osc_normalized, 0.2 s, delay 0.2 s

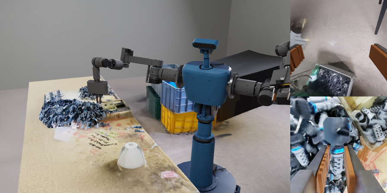R 393 -640 117, -5 -2 -100, -30 95 0, 14. L 371 488 361, 67 0 -74, -38 -86 -35, 68. Base. Camera 1741 610 815, -79 -51 -34, -54 84 0

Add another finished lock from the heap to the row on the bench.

[0.076, 0.361, -0.076, -0.016, -0.014, 0.566, 1.00, 0.000, 0.000, 0.000, 0.000, 0.000, 0.000, -1.00, 0.000, 0.000, 0.000]
